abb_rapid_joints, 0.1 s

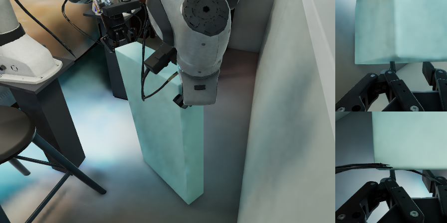R joints -140 -78 -112 -136 -112 138 -143, -329 117 563, -39 21 -90, 53 84 -3, 43. L joints 22 -50 140 -93 61 105 -16, -633 306 597, 10 -50 -86, -46 -79 41, 44. Camera -727 825 1011, 23 -70 -67, -95 -32 1
T_ROB_R: MoveAbsJ [-140.2,-77.5,-111.7,-135.7,-111.7,137.8,-142.9], vmax, fine, tool0;
T_ROB_R: g_MoveTo 43.3;
T_ROB_L: MoveAbsJ [21.8,-49.8,140.3,-93.1,60.7,104.8,-15.9], vmax, fine, tool0;
T_ROB_L: g_MoveTo 43.8;

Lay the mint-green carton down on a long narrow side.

T_ROB_R: MoveAbsJ [-140.0,-77.8,-111.6,-135.4,-112.5,138.0,-142.3], vmax, fine, tool0;
T_ROB_R: g_MoveTo 44.1;
T_ROB_L: MoveAbsJ [22.2,-49.5,140.3,-94.2,60.2,104.3,-16.1], vmax, fine, tool0;
T_ROB_L: g_MoveTo 44.0;
